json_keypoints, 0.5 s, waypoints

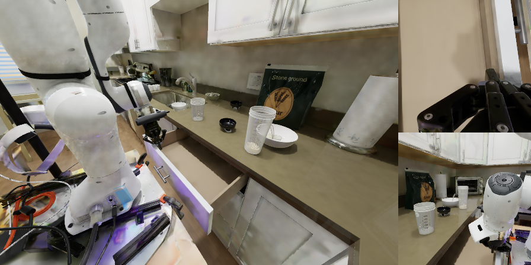R 222 127 444, 5 -48 -88, -99 8 -10, 0. Camera 35 -418 855, 55 66 -51, 77 -64 0
{"arm": {"points": [215.3, 184.9, 548.8, 231.6, 126.4, 444.8, 211.5, 128.1, 442.7]}}

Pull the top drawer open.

{"arm": {"points": [209.0, 184.2, 542.5, 222.9, 123.3, 439.6, 202.0, 125.2, 437.7]}}
